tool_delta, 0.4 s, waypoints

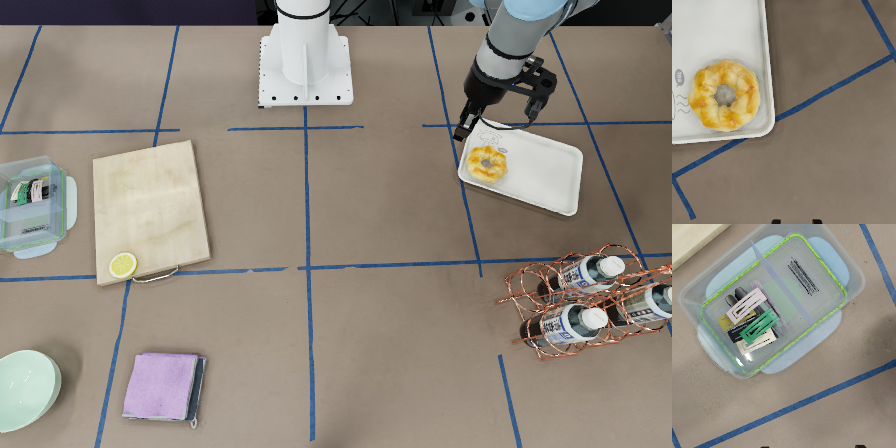R -811 617 395, 0 100 0, -34 0 -94, 60. L 286 605 488, 1 100 0, -45 0 -89, 24. Camera 810, 4 91 41, 100 -4 0

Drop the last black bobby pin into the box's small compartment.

R461495489500501518500 L500500500500500500501
